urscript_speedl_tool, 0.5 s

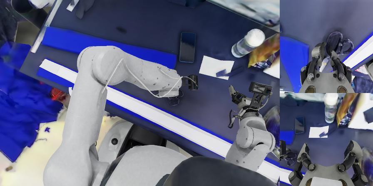R 448 846 79, 19 58 79, 97 1 -23, 121. L 166 999 93, 24 97 1, 6 -1 -100, 7. Camera 1033, 0 100 7, 100 0 0

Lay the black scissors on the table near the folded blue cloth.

speedl(in_tool([0.000, 0.000, 0.000, 0.00, 0.00, 0.00]), a=5) # right
rq_move(0) # right
speedl(in_tool([0.002, 0.002, 0.031, 0.00, 0.00, 0.00]), a=5) # left
rq_move(255) # left
